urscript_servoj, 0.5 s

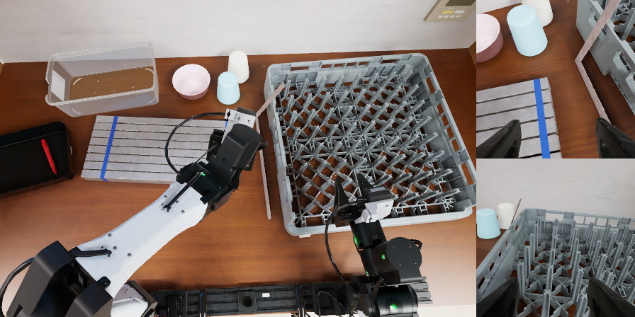R joints 2 0 1 -6 -5 -4, 244 -228 191, 99 11 -10, 12 -99 6, 48. L joints -40 91 58 -9 -25 -13, 372 17 175, 77 -14 -62, -25 -96 -9, 52. Camera 71 25 795, 37 -2 -93, -4 -100 0
servoj([0.0275, -0.0002, 0.0112, -0.1002, -0.0846, -0.0712]) # right
rq_move(122) # right
servoj([-0.7060, 1.5886, 1.0120, -0.1599, -0.4352, -0.2241]) # left
rq_move(111) # left

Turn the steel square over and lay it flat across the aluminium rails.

rq_move(123) # right
servoj([-0.7966, 1.8604, 1.3347, -0.2266, -0.6189, -0.2490]) # left
rq_move(112) # left
